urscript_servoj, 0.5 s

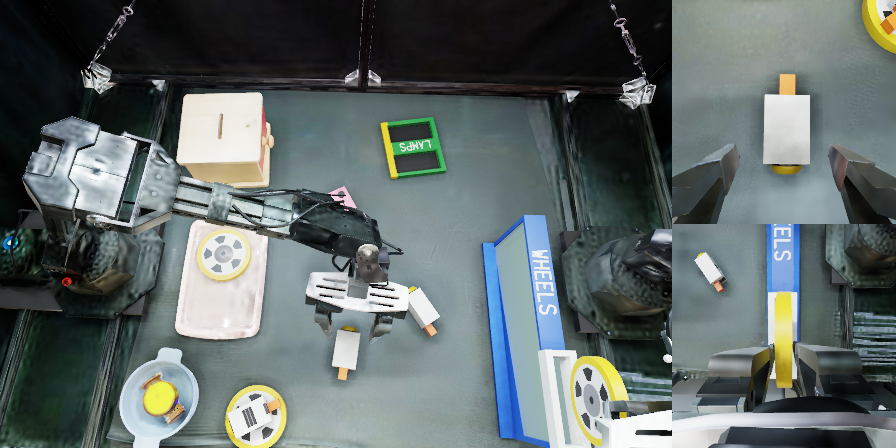R joints 55 -6 0 -12 110 144, -208 -278 276, 33 0 -94, 0 -100 0, 13. L joints -2 29 -5 -26 69 -77, -117 13 69, -42 5 -91, 11 99 0, 61. Camera -201 28 784, 36 2 -93, 4 -100 -1
servoj([0.9620, -0.0960, -0.0051, -0.2045, 1.9264, 2.5072]) # right
rq_move(201) # right
servoj([-0.0361, 0.5047, -0.0852, -0.4583, 1.2104, -1.3468]) # left
rq_move(12) # left

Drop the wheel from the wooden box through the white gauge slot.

servoj([0.9698, -0.1024, 0.0403, -0.2204, 1.8803, 2.5330]) # right
rq_move(255) # right
rq_move(14) # left
